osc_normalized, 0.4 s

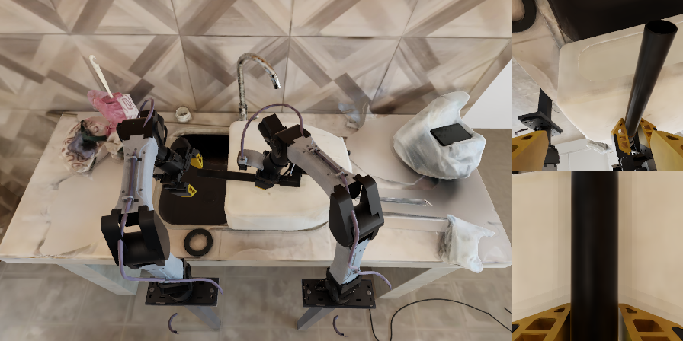R 308 5 159, 4 39 -92, 99 -13 -1, 26. L 262 189 235, 7 -47 -88, 97 -16 16, 70. Camera -184 8 979, 54 1 -84, 1 -100 0

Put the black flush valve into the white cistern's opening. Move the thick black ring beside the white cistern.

[0.000, 0.000, -0.012, 0.000, 0.000, 0.000, 0.74, 0.046, 0.003, 0.002, -0.009, 0.014, 0.022, -0.50]
